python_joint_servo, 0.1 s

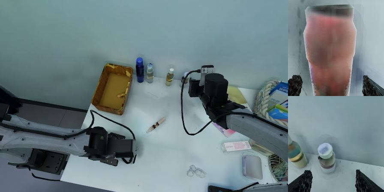R joints 29 95 51 15 14 8, 433 -211 149, 86 19 -47, 21 -98 0, 51. L joints -77 105 63 -43 -11 18, 103 86 24, 20 -4 -98, -97 9 -21, 69. Camera -5 -52 710, 49 9 -87, 18 -98 0
right.servo_j([0.505, 1.658, 0.898, 0.257, 0.240, 0.139])
right.gripper.move(0.051)
left.servo_j([-1.350, 1.829, 1.094, -0.753, -0.196, 0.308])
left.gripper.move(0.069)

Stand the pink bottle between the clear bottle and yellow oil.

left.servo_j([-1.350, 1.829, 1.094, -0.752, -0.194, 0.308])
left.gripper.move(0.065)
